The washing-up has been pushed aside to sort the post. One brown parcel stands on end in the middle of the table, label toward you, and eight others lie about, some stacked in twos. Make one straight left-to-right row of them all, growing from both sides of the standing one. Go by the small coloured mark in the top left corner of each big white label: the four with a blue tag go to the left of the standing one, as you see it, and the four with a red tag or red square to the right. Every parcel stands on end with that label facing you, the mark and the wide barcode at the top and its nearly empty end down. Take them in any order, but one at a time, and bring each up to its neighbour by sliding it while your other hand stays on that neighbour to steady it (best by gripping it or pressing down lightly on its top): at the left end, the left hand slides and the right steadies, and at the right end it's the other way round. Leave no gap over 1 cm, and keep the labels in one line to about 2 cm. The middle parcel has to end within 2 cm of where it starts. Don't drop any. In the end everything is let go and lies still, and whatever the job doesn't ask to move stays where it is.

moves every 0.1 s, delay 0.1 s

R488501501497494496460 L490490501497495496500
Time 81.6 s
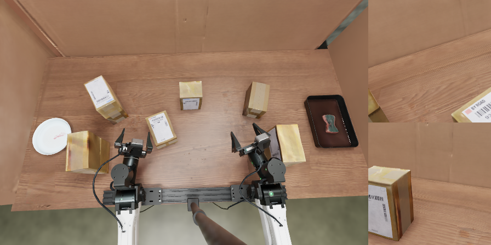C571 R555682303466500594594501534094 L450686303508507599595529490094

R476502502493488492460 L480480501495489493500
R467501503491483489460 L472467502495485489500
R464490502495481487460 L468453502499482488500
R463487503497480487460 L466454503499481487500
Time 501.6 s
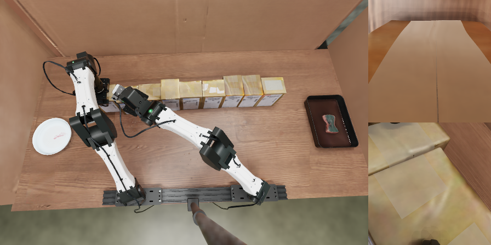C571 R437694345446558561555469578000 L406709351497600500492500600079

R501510499 L503499494
R501510499 L503502496499501498490
R501511499 L504505495498501497490
R501510499 L504505494497501497490
R501511500 L503505494497500497490
R501510500 L502505495498500497490
R501510499 L502505495498500497490
R501510500 L503505495498501497490
R501510500 L503505495498501497490
R501510499 L503504495498501497490
R501510499 L503504496498501498490
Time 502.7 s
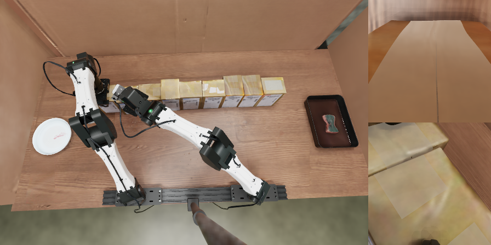C571 R437694345446558561555469578000 L406709350497600499493500600079

R501510499 L502504497
R501510499 L502503497
R501511499 L502502498
R501510499
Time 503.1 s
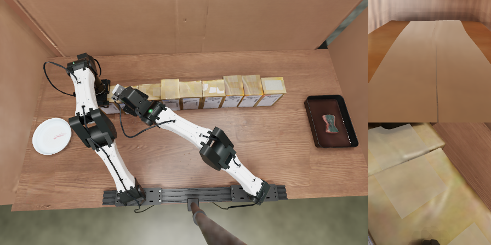C571 R437694345446558561555469578000 L406710350498600498493502600079

R501511499
R501511500
R501510500 L501500500500500499516
R501510499 L501500501500500499516
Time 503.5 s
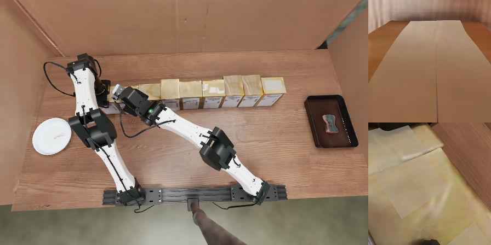C571 R437694345446558561555469578000 L407710349499600498493502600083

R501510499 L500500501501500500510
R501510500 L497500503
R501511499 L497500501
R501511499 L497498502
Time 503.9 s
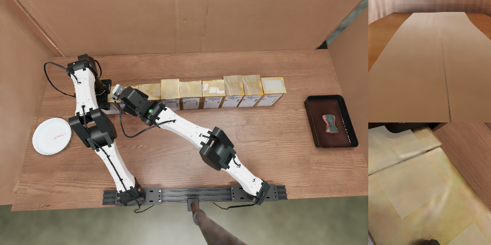C571 R437694345446558561555469578000 L408711349501600497494503600093

R501511499 L485493503502499502500
R501511499 L472488505503499503500
R501511499 L463485504503499503500
R501511500 L460490499
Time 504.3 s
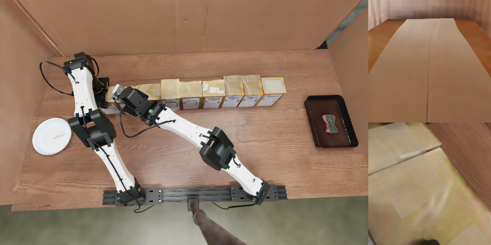C571 R437694345446558561555469578000 L403706350500600501493499600093

R500495500500500501500 L465496498501500502500
R499480501502500503500 L471497499503501503500
R498467501504500505500 L475496499503501503500
R498454501505500508500 L472492498504501504500
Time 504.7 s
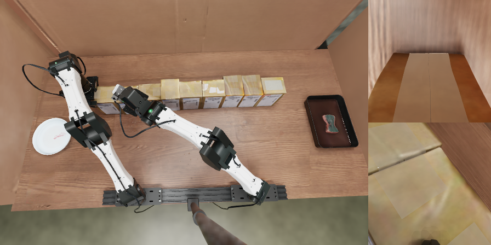C571 R437693344447558561555469578000 L394704349499600502493498600093

R498442501506500510500 L467489498506500505500
R498439501507500510500 L469486487506498505500
R498435501508500511500 L473479478508496505500
R497436503508500512500 L485471465508495505500
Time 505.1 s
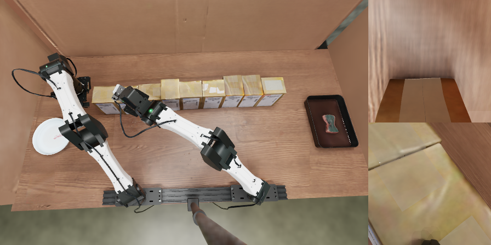C571 R438692344447560561554469578000 L385704347496600507491493599093

R496438503508500512500 L490461461510496506500
R496442503507500511500 L498463459510497506500
R496445503507500511500 L502472459509497505500
R507438500506500510500 L509481459508498504500
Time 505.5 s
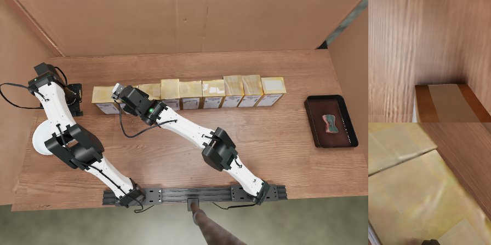C571 R438691344447559561554469578000 L384695334489598517487481597093

R519431497504500509500 L513485460508499504500
R532437495502500507540 L517487462509500504500
R540451497500501506540 L519488463509500505500
R543471498499501503540 L522492465509501505500
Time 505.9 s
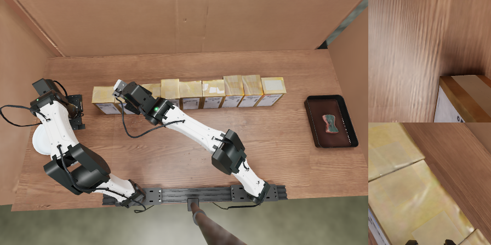C571 R446677341445557561555470578039 L389692321484595525488473595093

R542483498498501502540 L524495467509501505500
R540485496498501502540 L526499469509501506500
R539482494499500503526 L527502470509501506500
R539478494500500504510 L529504472509501506500
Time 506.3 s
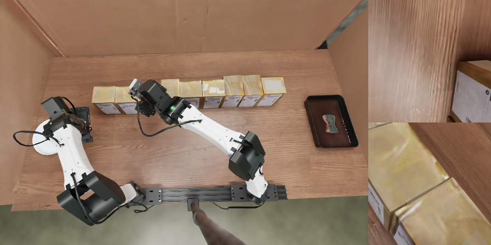C571 R461679338449563558556474579091 L398692309477591535491462592093

R539478494501500505500 L530506474509501506500
R538480493501500504500 L529507478509501505500
R538482492501500504500 L528508481509500505500
R538483492501499504500 L517505489506499503500
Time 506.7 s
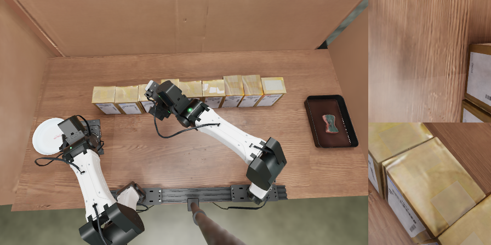C571 R476678334449565556557477579093 L408695301473585545496452588093

R538483492502499504500 L507502494503498502500
R537483493503499504500 L499500499501497501500
R537484492503499504500
R537484492504499504500
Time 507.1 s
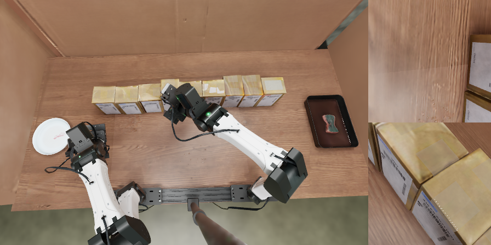C571 R490678330450567555558479579093 L410696299472584547496450587093

R537485493504499504500
R537486493504499504500
R537487493504499504500
R536488492504499504500
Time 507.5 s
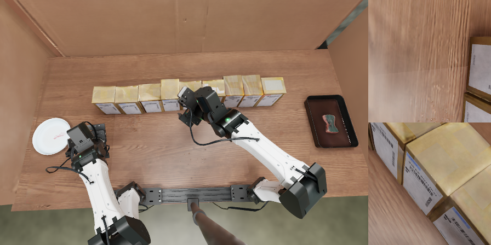C571 R504677326450566556560480577093 L410696299471584546495450587093

R536489491504499504500
R536491490504499504500
R536493489504498504500
R535494488503498503500
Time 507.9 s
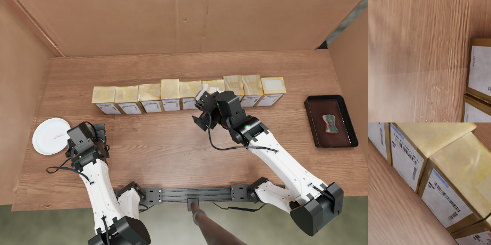C571 R518677323449564558563481576093 L409696299470584546495450587093

R535496487503498503500
R534496487504499503500
R535497486504499503500
R533497487504499503500
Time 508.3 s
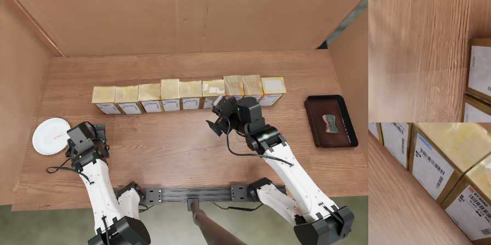C571 R532679318450563559565482574093 L409696299470584546495450587093

R531497488505499503500
R526496489505499503500
R521496490505499502500
R516495492505498502500
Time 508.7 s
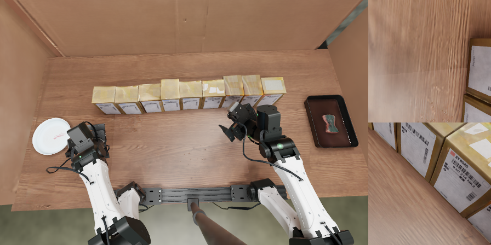C571 R543680313451561562569482571093 L409696299470584546495450587093

R513496494504498501500
R507495497504498501500
R505495498504498501500
R506495498504499501500
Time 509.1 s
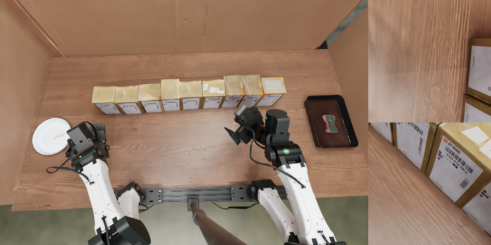C571 R547680311451560563569482570093 L409696299470584546495450587093

R507495498504499501500
R507495499503499500500
R507496499503499500500
R507495499504500500500
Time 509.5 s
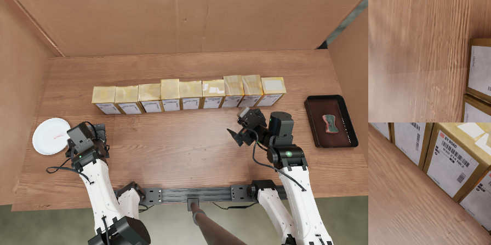C571 R550681310452560564570482569093 L409696299470584546495450587093

R504495500504499500500
R502495500503499500500
R500495501
R500495502
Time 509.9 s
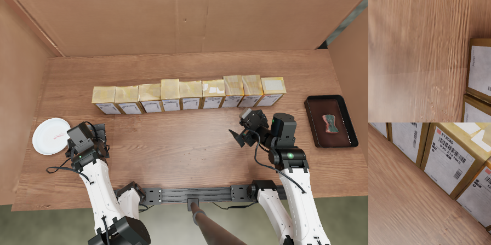C571 R551681309452559565570481569093 L409696299470584546495450587093

R500495502503499501500
R500495502503499501500
R500495502
R500496502
